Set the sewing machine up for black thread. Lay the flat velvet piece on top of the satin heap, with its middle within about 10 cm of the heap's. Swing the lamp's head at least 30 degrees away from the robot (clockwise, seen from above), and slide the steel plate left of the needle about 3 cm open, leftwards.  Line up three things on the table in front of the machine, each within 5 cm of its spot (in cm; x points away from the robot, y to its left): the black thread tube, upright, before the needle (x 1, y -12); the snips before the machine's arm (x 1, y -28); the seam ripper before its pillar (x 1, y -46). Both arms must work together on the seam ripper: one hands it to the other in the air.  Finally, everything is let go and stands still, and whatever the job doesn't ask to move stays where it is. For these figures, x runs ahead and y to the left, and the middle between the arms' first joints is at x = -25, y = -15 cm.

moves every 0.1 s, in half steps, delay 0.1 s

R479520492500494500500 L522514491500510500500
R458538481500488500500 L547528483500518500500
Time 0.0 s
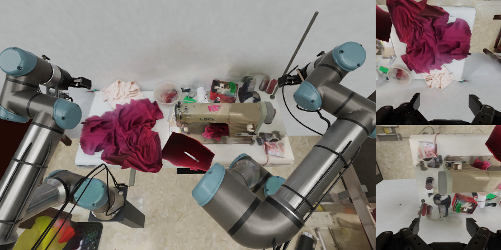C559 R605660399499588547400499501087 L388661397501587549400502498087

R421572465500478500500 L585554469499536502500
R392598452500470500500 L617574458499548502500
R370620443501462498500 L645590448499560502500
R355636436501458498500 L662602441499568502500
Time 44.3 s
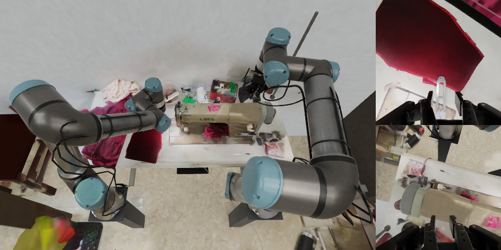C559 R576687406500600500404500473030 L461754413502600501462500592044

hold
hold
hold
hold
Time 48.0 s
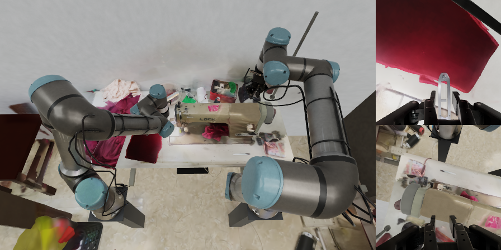C559 R576687406500600500404500473030 L465765414503600501465500594034

L500494500501500498466
L500496500
L500498500501500498477
L499498502500500500484
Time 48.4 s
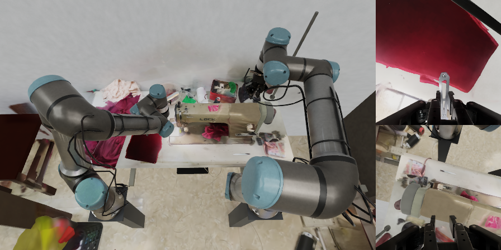C559 R576687406500600500404500473030 L465764414503600501465500594016

L499498502500500500484
L499498502500500500484
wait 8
L498486499
L495472497
L486458493
L476448490
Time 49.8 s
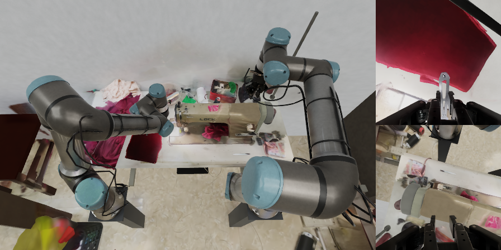C559 R576687406500600500404500473030 L465763414503600501465500594016

L469446486
L464448482
L470462485
L479476487
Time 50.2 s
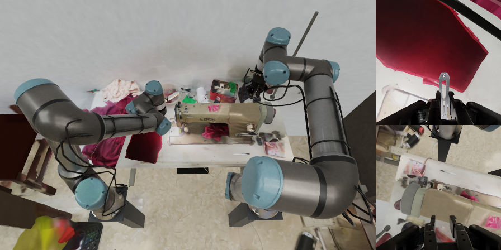C559 R576687406500600500404500473030 L461756412503600501465500594016

L486486493
L493494496
L495498497
hold
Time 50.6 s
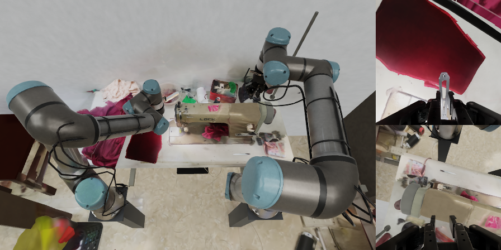C559 R576687406500600500404500473030 L460754411503600501465500594016

hold
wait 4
L499502475500504500490
L498504447500508500490
L505506402500518500490
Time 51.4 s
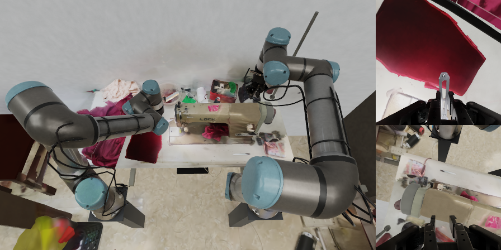C559 R576687406500600500404500473030 L459754410503600501465500594016

L512508365500526500490
L536506339500532500490
L557504325500536500490
L587500324502538501490
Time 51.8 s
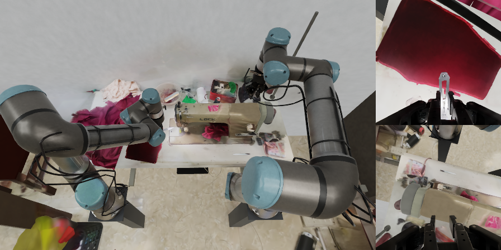C559 R576687406500600500404500473030 L461755396503600501474500597016

L609498329502538501490
L635496348502534501490
L655494366500532500490
L675494398500524500490
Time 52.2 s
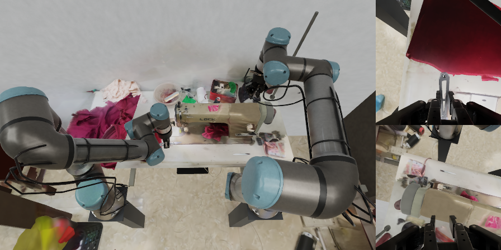C559 R576687406500600500404500473030 L476755374503600501491500600016

L690494426500518500490
L701496456500512500490
L708498478500506500490
L701508492
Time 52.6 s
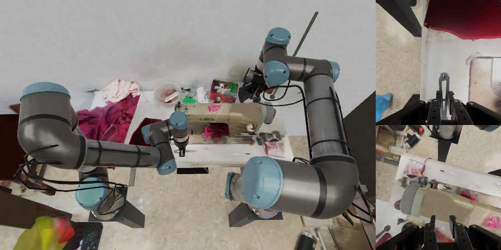C559 R576687406500600500404500473030 L495754366503600500498500600016

L690518502
L648538508
L609558510
L568560507
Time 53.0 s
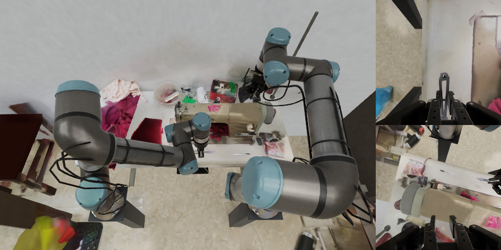C559 R576687406500600500404500473030 L519756366503600500498500600016

L540558505
L521542502500500500520
L513528502500500500520
L506516501500500500520
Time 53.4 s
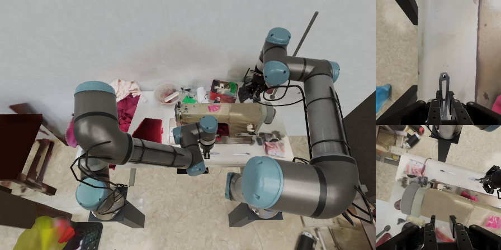C559 R576687406500600500404500473030 L523763367503600500498500600016

L504508500500500500520
L504504500500500500516
hold
hold
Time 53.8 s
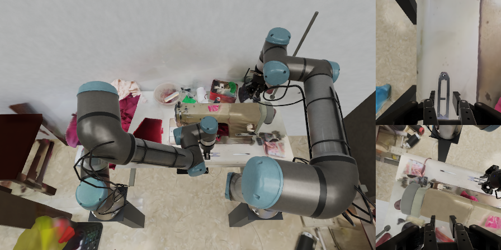C559 R576687406500600500404500473030 L524764367503600500498500600036

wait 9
L491472500
L485446499501500498500
L440436490500500487489
L396438483501500476489
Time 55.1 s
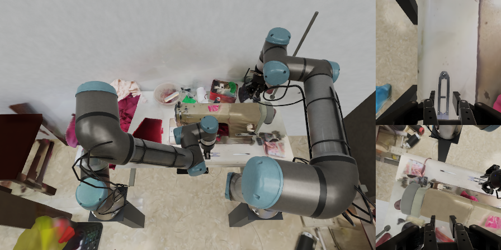C559 R576687406500600500404500473030 L523760367504600500498500600036

L351460476500500464476
L319480472499500457476
L306498494499500453474
L300510518500500451477
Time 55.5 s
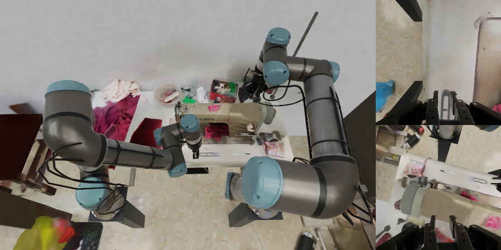C559 R576687406500600500404500473030 L508756365516599500498500600020

L322518569501500453484
L346522615503500459488
L376524652502500465494
L398526679503500472500
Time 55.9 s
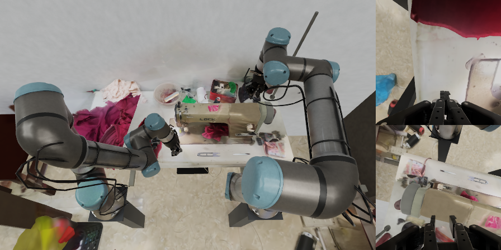C559 R576687406500600500404500473030 L485758373536593500498500600001

L428524679502500479500
L453522673502500483500
L484516642502500487500
L508512614502500492500
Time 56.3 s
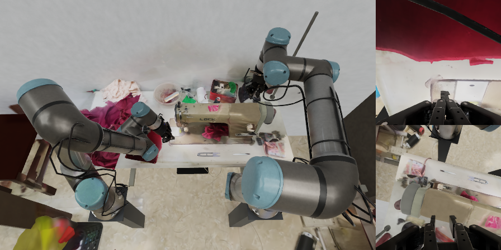C559 R576687406500600500404500473030 L477760394544590501498500600000

L514512574
L515514546
L510514525
L504514513
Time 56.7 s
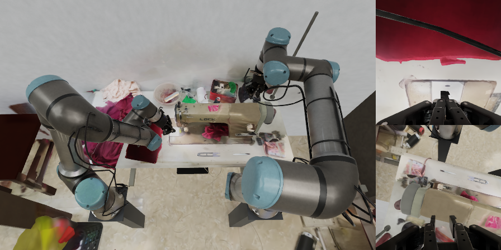C559 R576687406500600500404500473030 L479762403546589501498500600000

L501512507
L500510504
L499508502
L499508502
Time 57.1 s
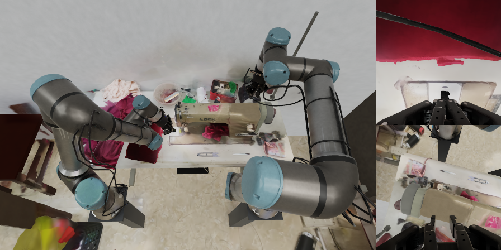C559 R576687406500600500404500473030 L479763403546589501498500600000

L499506502
L499504502
L499504502
L497504501
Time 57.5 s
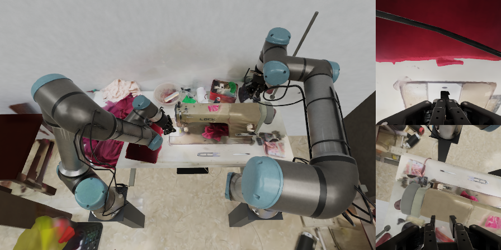C559 R576687406500600500404500473030 L479763404546589501499499600000

L497504501
L498504499
L498504499
L498504499
L497504501
L496504500
L491504500
L485504499
L478504500
L471504499
L467504499
L464504500
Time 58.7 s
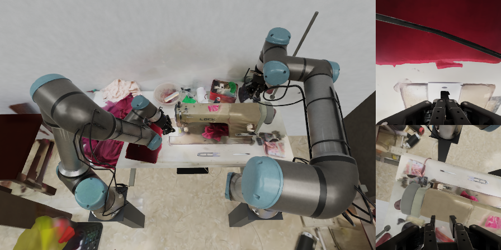C559 R576687406500600500404500473030 L478763404547588501499499600000

L464504500
L464504500
L469504500
L473504500
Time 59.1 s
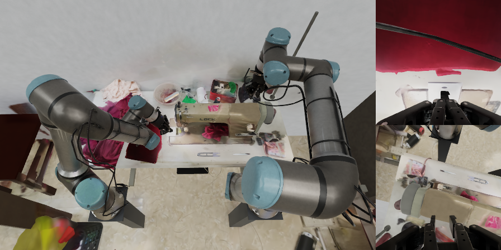C559 R576687406500600500404500473030 L474763404547588501499499600000

L480504499
L487504500
L491504500
L494504499
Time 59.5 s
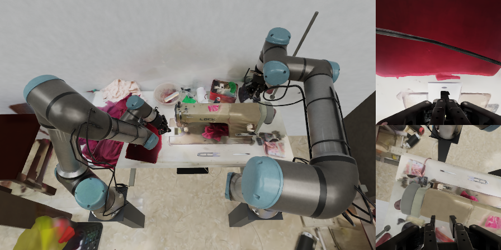C559 R576687406500600500404500473030 L472763404547588501499499600000

L494504499
L494504499
L494504499
L496504500
L490482502498496504500
L486458506497490505500
L467458521495468515500
L452462538492448521500
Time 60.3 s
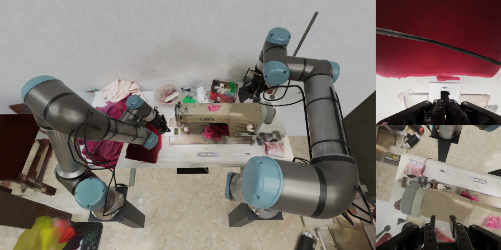C559 R576687406500600500404500473030 L471762404545589501497500600000

L435476553489428530500
L425488561487416534500
L422494566485408535500
L423496569485404535500
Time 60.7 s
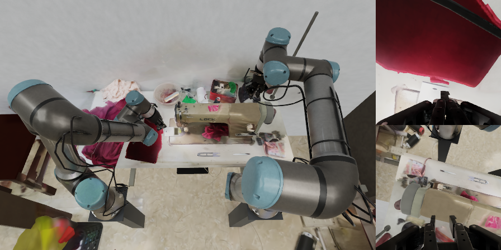C559 R576687406500600500404500473030 L463759410532594508466503594000

L427496569482402531500
L429494569481400529500
L434494569479398523500
L438494570478396520500
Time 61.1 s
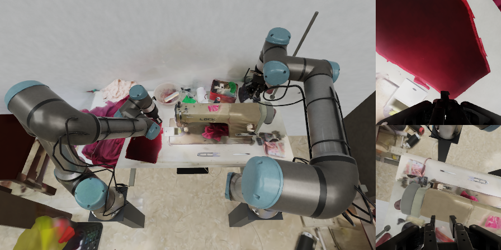C559 R576687406500600500404500473030 L454758418515598511431503573000

L441494569478396518500
L443492568478396516500
L451500562479406514500
L456508556481416511500
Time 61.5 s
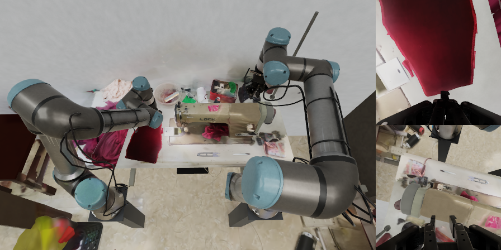C559 R576687406500600500404500473030 L448757425505600506409502542000

L469524540487440509500
L478540527491460504500
L486540515496476504500
L492536507497488501500
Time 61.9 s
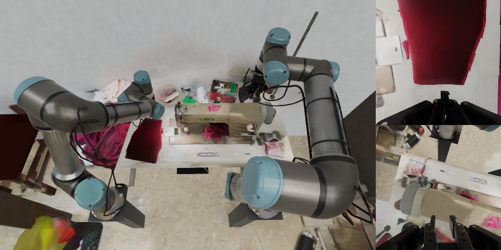C559 R576687406500600500404500473030 L444760431500600500401500514000

L496526504499494502500
L498520504
L497512501
L497508501
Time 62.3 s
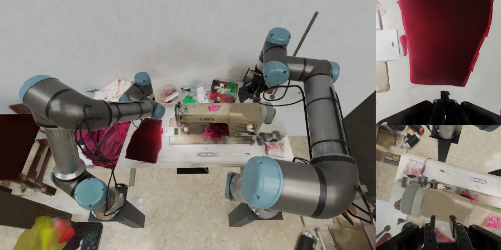C559 R576687406500600500404500473030 L444763431500600500401500511000

L497506501
L498504499
hold
hold
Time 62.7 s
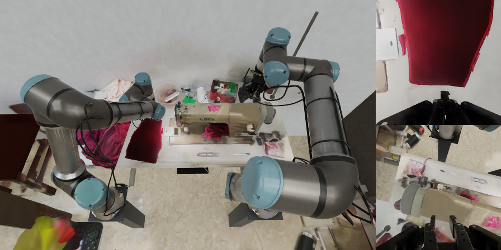C559 R576687406500600500404500473030 L444764431500600500401500511000

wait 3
L500500500
L499502497
L499502488
L498502481
L498500472
L498498463
L497498453
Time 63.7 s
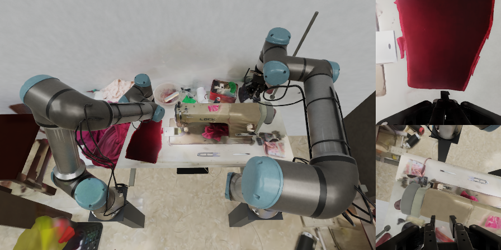C559 R576687406500600500404500473030 L443764429500600500401500511000

L496498446
L496498442
L495498439
L496498442
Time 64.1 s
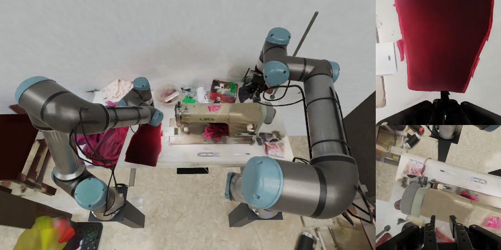C559 R576687406500600500404500473030 L442764423499600500401499511000

L496498442
L497498449
L497498456
L499498466
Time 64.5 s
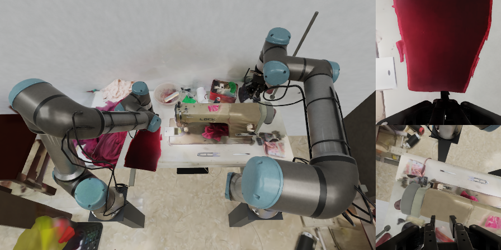C559 R576687406500600500404500473030 L442764416499600500401499511000

L500498473
L500498482
L501498489
L501498494
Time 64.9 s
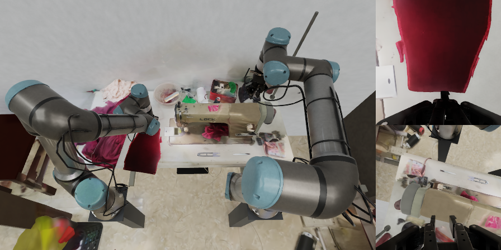C559 R576687406500600500404500473030 L441764413499600500401499511000

hold
hold
hold
hold
